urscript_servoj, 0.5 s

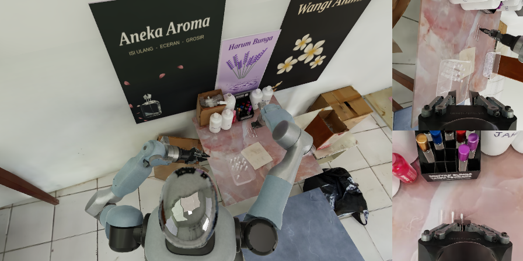R joints -136 -65 47 54 131 -32 -16, 666 -343 10, 25 8 -96, 28 -96 -1, 3. L joints 34 -55 -1 -124 -158 12 -72, 373 -49 197, 19 -78 -60, 35 -52 78, 24. Camera -84 -29 1249, 50 3 -86, 5 -100 -1
servoj([-2.3731, -1.1387, 0.8261, 0.9478, 2.2789, -0.5618, -0.2765]) # right
rq_move(248) # right
servoj([0.5904, -0.9556, -0.0246, -2.1722, -2.7603, 0.2102, -1.2495]) # left
rq_move(196) # left

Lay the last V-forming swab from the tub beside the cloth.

servoj([-2.3707, -1.1401, 0.8213, 0.9471, 2.2806, -0.5601, -0.2789]) # right
rq_move(212) # right
rq_move(195) # left
